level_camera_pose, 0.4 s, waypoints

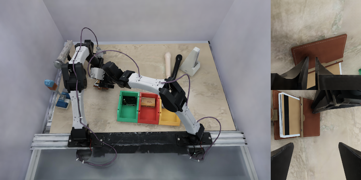R -170 824 544, -59 61 52, 18 -53 83, 81. L -236 911 622, 40 92 5, 90 -38 -21, 9. Camera 933, 0 88 48, 100 0 0
R458706386441561552518447583081 L441728406540592505590462479009

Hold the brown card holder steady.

R454708386442556559518438576080 L441731405542591503589460479009
